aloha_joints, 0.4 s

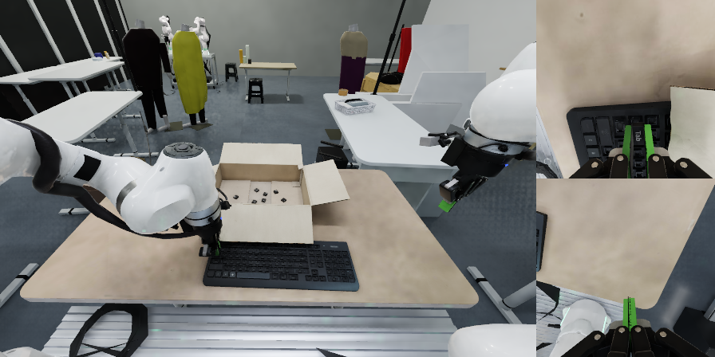R joints -1 -44 -9 -148 -6 104 -24, 314 -474 214, 0 0 -100, 34 -94 0, 0. L joints -33 -16 -13 -155 -3 142 -128, 295 124 42, 5 0 -100, 100 -4 5, 14. Camera -53 -23 574, 79 -1 -61, 0 -100 2
[-0.573, -0.272, -0.222, -2.699, -0.046, 2.475, -2.232, 0.16, -0.020, -0.766, -0.155, -2.591, -0.108, 1.818, -0.416, 0.00]

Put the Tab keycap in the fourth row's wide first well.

[-0.571, -0.266, -0.229, -2.710, -0.046, 2.491, -2.253, 0.00, -0.020, -0.766, -0.155, -2.591, -0.108, 1.818, -0.416, 0.00]
